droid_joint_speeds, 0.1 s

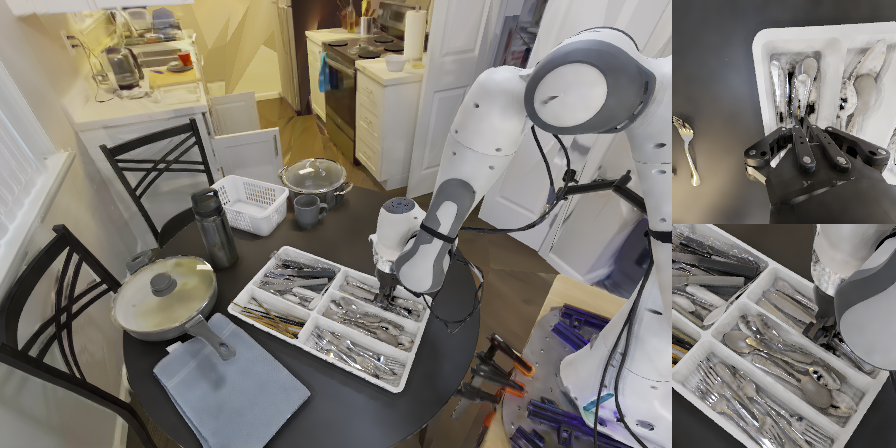R joints -1 35 4 -136 -9 171 2, 476 42 20, 0 1 -100, -17 99 1, 11. Camera 194 559 793, 51 -57 -64, -76 -65 -2

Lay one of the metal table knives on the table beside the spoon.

[-0.09, -0.43, 0.11, -0.16, 0.05, -0.26, -0.04, 1.00]
